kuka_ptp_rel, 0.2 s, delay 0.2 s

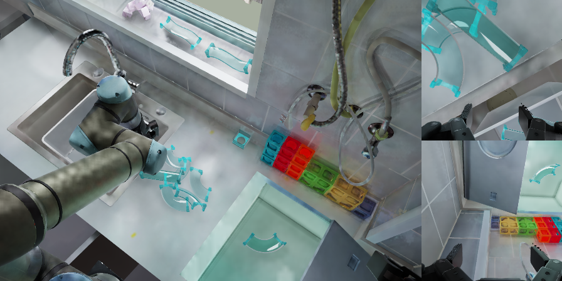R joints 44 -126 109 -96 -71 -42, 377 -285 628, 48 -3 -87, 1 100 -3, 88. L joints 98 -83 126 -136 -91 -51, 425 401 259, 4 0 -100, -86 50 -3, 62. Camera 166 -47 1156, 39 27 -88, 56 -83 0

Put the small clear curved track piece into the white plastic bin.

L: PTP_REL {A1 -3.19, A2 0.94, A3 -0.04, A4 -0.62, A5 0.13, A6 -4.14}
L: GRIP(62.5)
